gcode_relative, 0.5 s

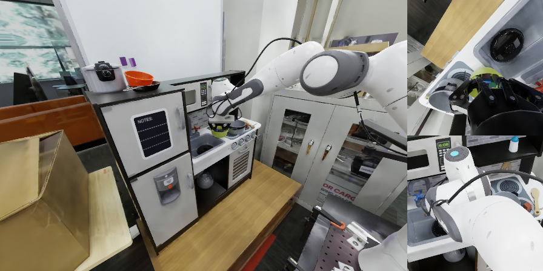R 781 -158 36, 14 -13 -98, 73 68 1, 38. Camera 204 456 479, 67 -56 -48, -66 -75 -5

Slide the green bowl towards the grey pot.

G91 G1 X-0.7 Y0.1 Z-1.0 A-0.2 B0.1 C0.1 S38.4
